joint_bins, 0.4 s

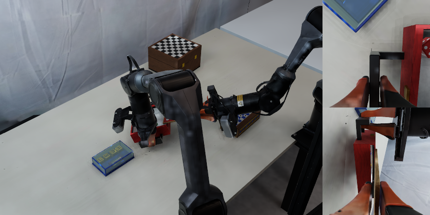R joints 62 102 -30 31 -48 -101, 265 22 125, 74 57 -35, 28 22 94, 4. L joints -10 117 -76 -12 62 -56, 325 156 57, -14 -12 -98, 70 -72 -1, 10. Camera -301 715 870, 56 -54 -63, -70 -72 0

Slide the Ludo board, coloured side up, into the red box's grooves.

136 130 126 137 127 125 0 128 128 128 128 128 128 0
